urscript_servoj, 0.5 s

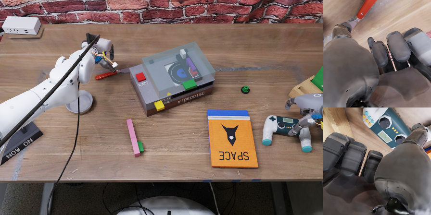R joints -75 -71 4 -104 -23 2 29, 494 -418 73, -5 -6 -100, -99 16 4, 85, tips -71 -117 234, -70 -218 234, -28 -144 134, -8 -148 132, 10 -153 129. L joints -2 44 78 -81 15 25 -9, 727 206 83, 10 0 -100, 96 26 9, 43, tips -70 140 220, -70 192 220, -32 146 134, -10 144 129, 6 152 117. Camera 40 13 880, 53 1 -85, 1 -100 0
servoj([-1.3040, -1.2426, 0.0696, -1.8107, -0.4069, 0.0330, 0.4987]) # right
rq_move(24) # right
set_thumb([-0.071, -0.117, 0.234]) # right
set_index([-0.070, -0.218, 0.234]) # right
set_middle([-0.028, -0.144, 0.134]) # right
set_ring([-0.008, -0.148, 0.132]) # right
set_little([0.010, -0.153, 0.129]) # right
servoj([-0.0324, 0.7716, 1.3614, -1.4128, 0.2693, 0.4416, -0.1540]) # left
rq_move(140) # left
set_thumb([-0.070, 0.140, 0.220]) # left
set_index([-0.070, 0.192, 0.220]) # left
set_middle([-0.032, 0.146, 0.134]) # left
set_ring([-0.010, 0.144, 0.129]) # left
set_little([0.006, 0.152, 0.117]) # left

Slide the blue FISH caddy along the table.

servoj([-0.6448, -1.0320, -0.3930, -1.7454, -0.5129, 0.1211, 0.9403]) # right
rq_move(17) # right
servoj([-0.1229, 1.0917, 1.5146, -1.9523, 0.6726, 0.2492, -0.2707]) # left
rq_move(134) # left
set_thumb([-0.070, 0.141, 0.220]) # left
